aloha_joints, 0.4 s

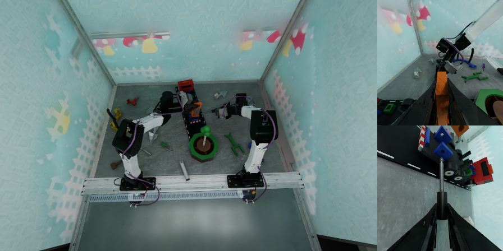R joints -1 116 68 -8 -49 -105, 450 -184 55, 37 75 -55, 70 16 70, 18. L joints -28 109 69 29 49 10, 395 -45 206, 22 -97 -13, -98 -22 -1, 16. Camera -148 6 953, 48 0 -88, -2 -100 -1
[-0.484, 1.910, 1.196, 0.507, 0.856, 0.172, 0.17, -0.011, 2.026, 1.195, -0.147, -0.858, -1.828, 0.19]

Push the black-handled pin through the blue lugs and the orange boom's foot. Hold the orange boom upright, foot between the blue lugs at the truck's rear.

[-0.482, 1.949, 1.163, 0.591, 0.861, 0.155, 0.00, -0.011, 2.027, 1.195, -0.147, -0.858, -1.828, 0.00]
